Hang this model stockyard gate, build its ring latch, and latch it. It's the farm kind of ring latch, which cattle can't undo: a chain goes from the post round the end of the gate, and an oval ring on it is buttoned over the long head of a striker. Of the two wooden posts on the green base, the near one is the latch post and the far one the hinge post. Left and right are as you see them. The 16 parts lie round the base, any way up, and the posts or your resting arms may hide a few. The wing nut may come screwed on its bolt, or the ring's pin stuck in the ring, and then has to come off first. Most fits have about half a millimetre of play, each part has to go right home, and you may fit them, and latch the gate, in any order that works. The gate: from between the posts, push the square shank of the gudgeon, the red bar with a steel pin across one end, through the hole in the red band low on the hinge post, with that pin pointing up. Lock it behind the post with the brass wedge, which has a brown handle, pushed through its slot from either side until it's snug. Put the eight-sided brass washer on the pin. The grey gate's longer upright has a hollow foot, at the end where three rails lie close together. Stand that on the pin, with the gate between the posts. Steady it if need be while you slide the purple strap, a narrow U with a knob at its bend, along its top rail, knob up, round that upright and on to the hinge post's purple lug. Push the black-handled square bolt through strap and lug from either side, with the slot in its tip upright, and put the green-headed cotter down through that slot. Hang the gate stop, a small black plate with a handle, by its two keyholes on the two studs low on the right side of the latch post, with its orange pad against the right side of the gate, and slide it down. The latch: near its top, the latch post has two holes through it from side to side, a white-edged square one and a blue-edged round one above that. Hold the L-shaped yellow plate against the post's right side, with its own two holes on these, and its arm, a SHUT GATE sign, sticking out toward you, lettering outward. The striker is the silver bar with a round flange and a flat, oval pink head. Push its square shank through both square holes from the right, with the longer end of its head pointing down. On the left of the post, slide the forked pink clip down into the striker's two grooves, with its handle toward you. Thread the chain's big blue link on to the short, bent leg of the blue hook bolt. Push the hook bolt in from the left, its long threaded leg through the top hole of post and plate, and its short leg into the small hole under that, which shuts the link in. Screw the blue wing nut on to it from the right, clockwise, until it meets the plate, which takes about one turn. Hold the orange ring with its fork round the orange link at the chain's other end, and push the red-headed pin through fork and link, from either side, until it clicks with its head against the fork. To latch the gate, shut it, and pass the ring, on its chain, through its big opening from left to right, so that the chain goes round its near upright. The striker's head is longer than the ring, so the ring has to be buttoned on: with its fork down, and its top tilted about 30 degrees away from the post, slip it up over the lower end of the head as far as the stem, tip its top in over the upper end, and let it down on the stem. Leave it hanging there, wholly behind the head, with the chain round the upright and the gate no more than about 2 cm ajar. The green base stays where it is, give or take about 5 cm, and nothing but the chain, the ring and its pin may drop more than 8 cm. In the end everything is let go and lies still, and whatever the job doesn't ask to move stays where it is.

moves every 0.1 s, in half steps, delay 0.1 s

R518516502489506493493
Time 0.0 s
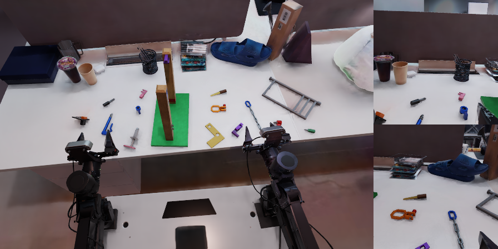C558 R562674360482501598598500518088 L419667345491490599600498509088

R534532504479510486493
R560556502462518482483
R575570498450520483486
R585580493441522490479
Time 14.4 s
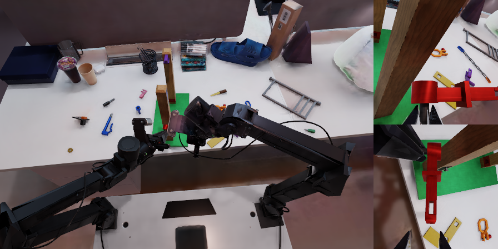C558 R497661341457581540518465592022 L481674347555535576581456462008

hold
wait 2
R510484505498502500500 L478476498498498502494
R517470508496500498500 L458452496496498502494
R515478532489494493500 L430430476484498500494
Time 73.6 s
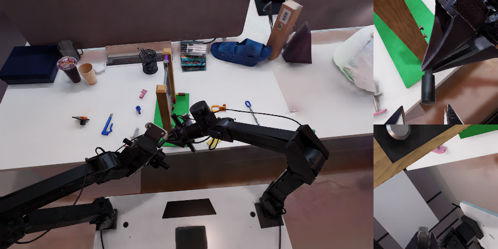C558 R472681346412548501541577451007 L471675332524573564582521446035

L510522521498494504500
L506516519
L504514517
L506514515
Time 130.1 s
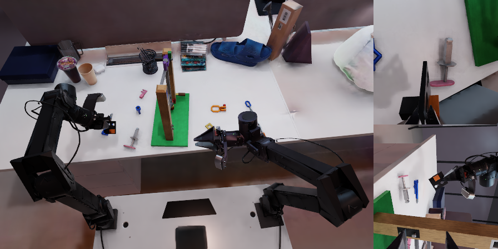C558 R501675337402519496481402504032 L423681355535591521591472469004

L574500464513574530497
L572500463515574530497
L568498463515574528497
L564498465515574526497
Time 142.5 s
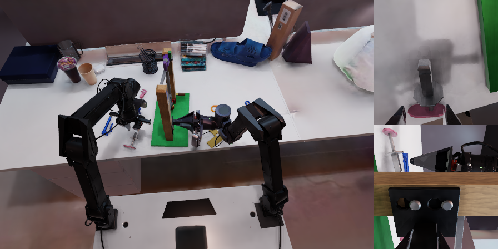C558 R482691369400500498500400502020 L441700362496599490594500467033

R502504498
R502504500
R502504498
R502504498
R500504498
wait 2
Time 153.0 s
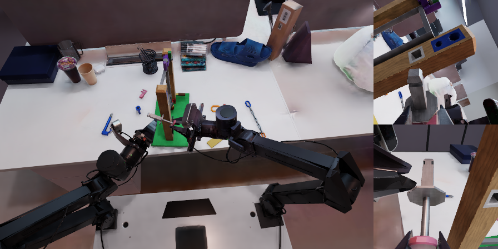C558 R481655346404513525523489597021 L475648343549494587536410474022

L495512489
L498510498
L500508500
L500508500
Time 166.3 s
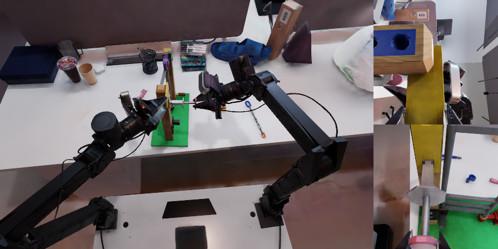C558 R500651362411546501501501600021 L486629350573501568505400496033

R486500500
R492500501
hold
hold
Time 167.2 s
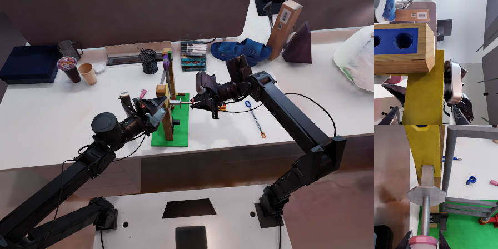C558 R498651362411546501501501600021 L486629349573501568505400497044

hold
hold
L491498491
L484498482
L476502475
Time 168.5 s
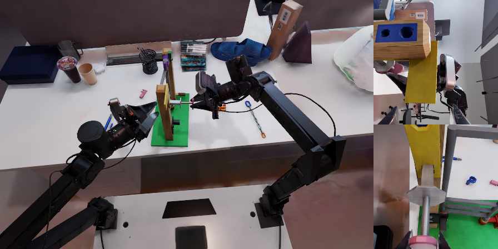C558 R498651362411546501501501600021 L479628343573500568504400496044

L500506500
L500506500
hold
hold
hold
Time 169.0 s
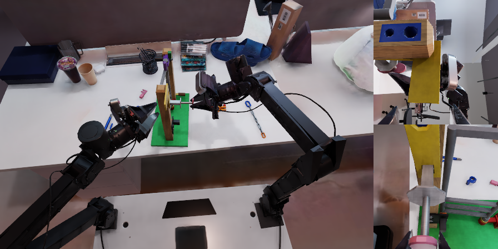C558 R498651362411546501501501600021 L479629343573501568505400496044

hold
R490500501
R480500500
R474498501
R474498501
R474498501
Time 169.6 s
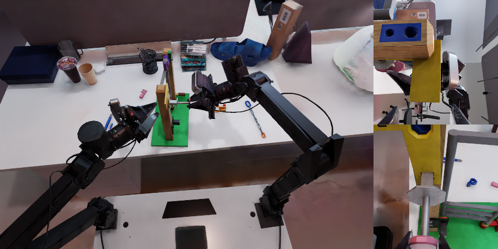C558 R494651362412547501502501600021 L479629343573501568505400496044

R472498501500498502490
R474498499
R476496497
R486496499
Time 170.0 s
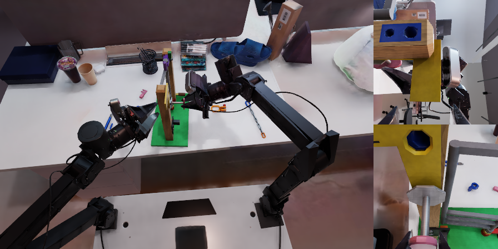C558 R490651362412547500501501600021 L479629343573501568505400496044

R494496499
R496496498
R496496498
R496496498
R496498498
R496496498
R496496500
R496496498
R496496498
R496498500
R496498500
R496496500
R498498500 L484502502501498506500
R500500500 L466506502503496512500
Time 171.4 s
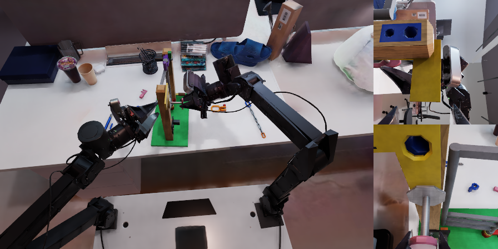C558 R489650362412547501502502600021 L478629343573502569506400496044

R500498498500500500514 L456510534504492535500
R500498500500500500511 L457510562506488553500
R502500500500500500509 L460524596504490571500
R512508503496504496500 L461538617501494583500
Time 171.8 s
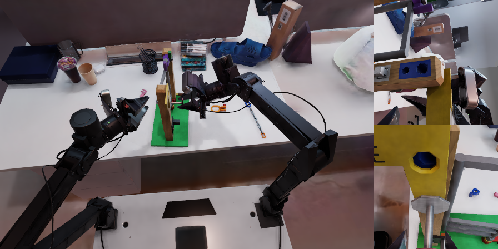C558 R487649361411545500499500600030 L471631353566516574529404495044

R526504503496504496500 L459550622501502585500
R536496500496504496500 L457560620499508582500
R546484499 L455570616496514578500
R549474495 L456576610492518574500
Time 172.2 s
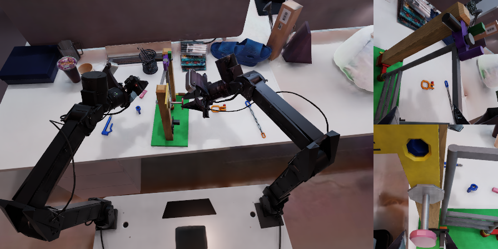C558 R491649362411546501501501600031 L463643377550548572572431496044

R548494501496506496500 L453588602489522569495
R545516509497512494500 L454596596487526565495
R565548527495526491500 L453606583486530559500
R586566543493538487500 L454610576484532555500
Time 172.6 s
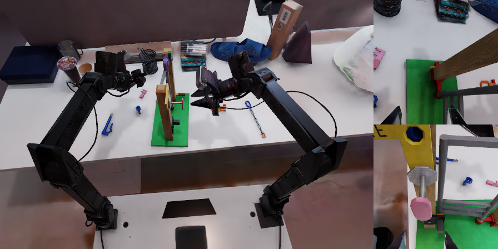C558 R500648363412547505506502600031 L453661397535571561593465488040

R599576555494548485500 L455616566483534550500
R599580555494550485500 L456620558483536546500
R601584557494552485506 L461616544482534540500
R602584559494552485506 L464608536482532534500
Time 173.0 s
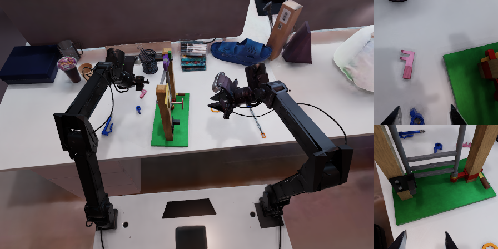C558 R519666375422555529538505592033 L443688411521588543594494467040

R602582559493552487505 L473586525487524525500
R602580559493552487500 L480568518490518517500
R602580559493552489500 L489544513495512512500
R606584558493554489500 L495528510497506508500
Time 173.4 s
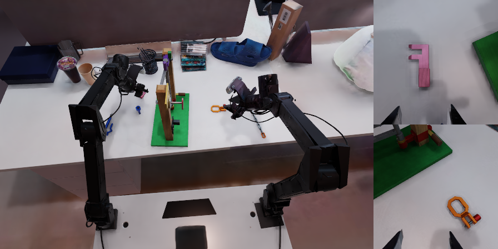C558 R536679385436561546562506578037 L439702415515593535590502456040

R606584558493554489500 L498512504
R606580558493556491500
R601572551495552491506 L500496502
R594566546497548494505
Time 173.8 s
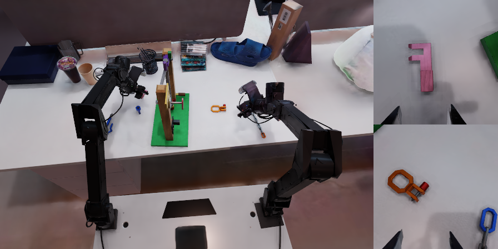C558 R555696396457567561584505554039 L438705415514593533589503454040

R575552536499538494500
R562540527498530496500
R544526517500522496500
R535522512498518496500
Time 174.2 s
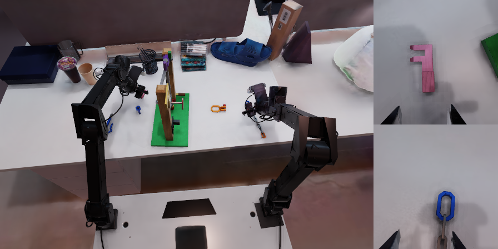C558 R567705403472569567594504535042 L438704416514593534589504454040

R522514504498510496500
R516508500498508498500
R512502499
R512504497
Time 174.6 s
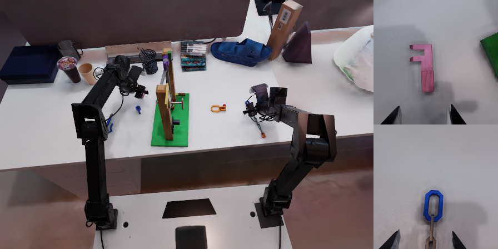C558 R569707405475569568595503531042 L438704416513593534589504454040

R512504497
R512504497
R508504497
R504504496
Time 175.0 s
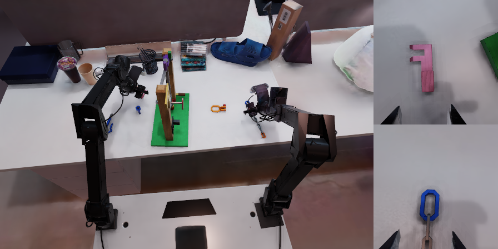C558 R570707405477569569596503529042 L438704416513593534589504454040

hold
hold
hold
L503522508500500498500
L506542517498500496500
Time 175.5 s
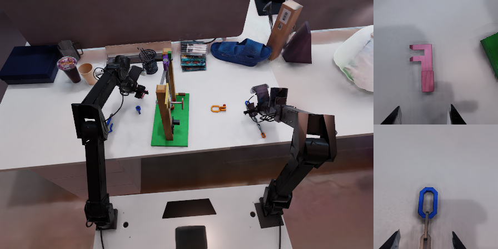C558 R571707404478569568596502529042 L438705416513593534589504454040

L508546521
L508536519499500494500
L508522519
L506518515
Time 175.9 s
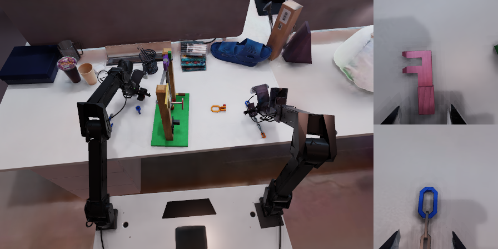C558 R571707404478569568596503529042 L439713418515594531589501455040

L505510509502500498488
L505502507504502498488
L504502504502502498466
L504502502500500498471
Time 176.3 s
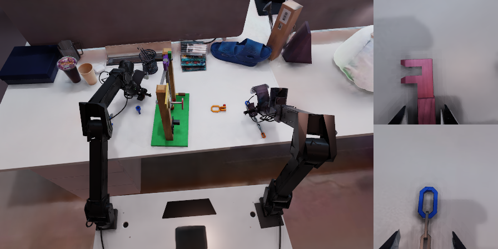C558 R571707404478569568596503529042 L439715420515593532589501455022

L502502500500500498486
L502502498500502498488
L502502498500502498488
L502502498500500498488
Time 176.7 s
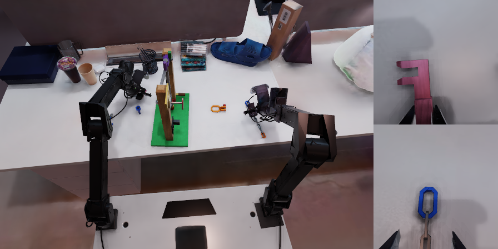C558 R571707404478569568596503529042 L439715420516593533589501455013

L500486496
L499472494
L499462490
L496450496
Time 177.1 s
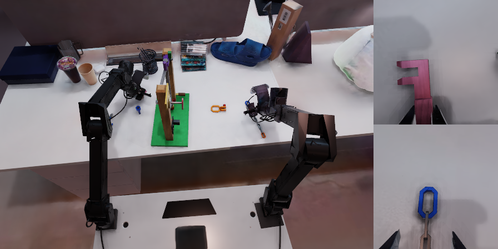C558 R571707404478569568596503529042 L440714419516594531589500454013

L496452500
L494462497
L494476499
L496482502
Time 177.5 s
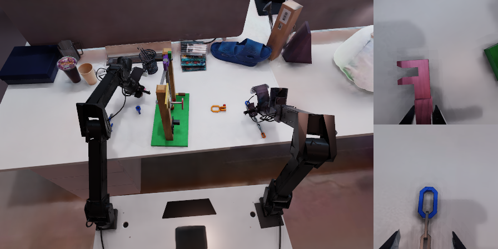C558 R571707404478569568596503529042 L440709418517593531589500454013

L498484504
L498486502
L496486502
L496486504
L498490502
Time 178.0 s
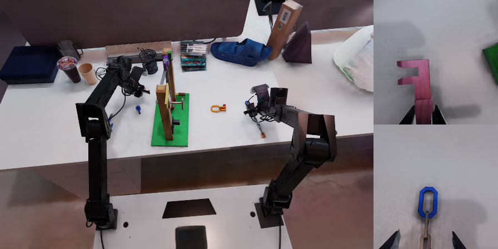C558 R571707404478569568596503529042 L440708418517593532589500454013

L498494502
L498496502
hold
hold
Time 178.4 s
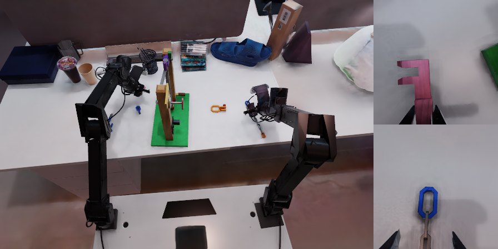C558 R571707404478569568596503529042 L439707419517593533589500454013

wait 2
L500476484503494494490
L501454468505490488490
L514410461516476465490
L527382459524464448490
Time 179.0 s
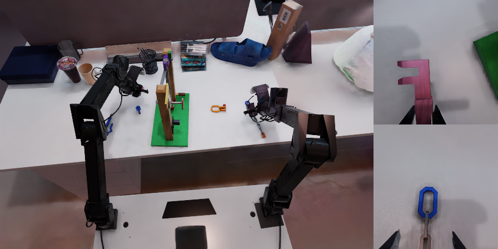C558 R571707404478569568596503529042 L439701413519592535591496459013

L537368456523460434490
L543368452522460428490
L549378441516468421490
L549382433513474419490
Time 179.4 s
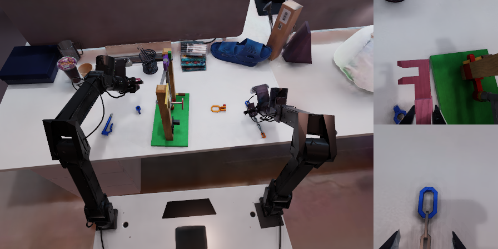C558 R571707404478569568596503529042 L447677403541574554591464480013

L552386423509482418490
L551392417505488420490
L552404405500500422490
L551412395498506425490
